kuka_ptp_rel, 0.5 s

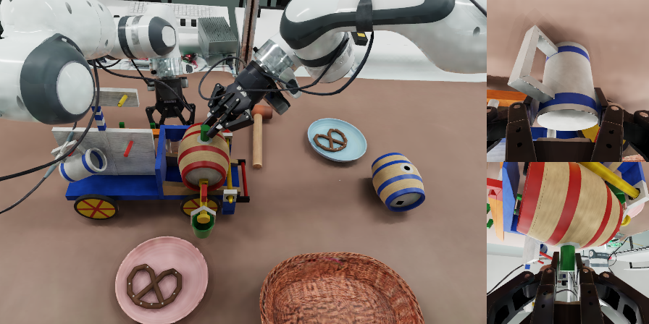R joints 35 40 15 -79 48 126 80, 426 159 247, -37 69 -63, -87 -49 -2, 20. L joints -15 59 -9 -60 -7 93 -27, 587 254 59, -50 -8 -86, 15 -99 0, 56. Camera -107 182 745, 65 -14 -75, -9 -99 10

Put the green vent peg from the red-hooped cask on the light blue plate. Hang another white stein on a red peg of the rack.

R: PTP_REL {A1 -0.24, A2 -1.97, A3 0.03, A4 -0.63, A5 -0.17, A6 -0.90, A7 1.34}
R: GRIP(0.0)
L: PTP_REL {A1 -0.08, A2 -3.13, A3 -0.09, A4 0.15, A5 0.03, A6 -2.79, A7 -0.30}
L: GRIP(15.8)
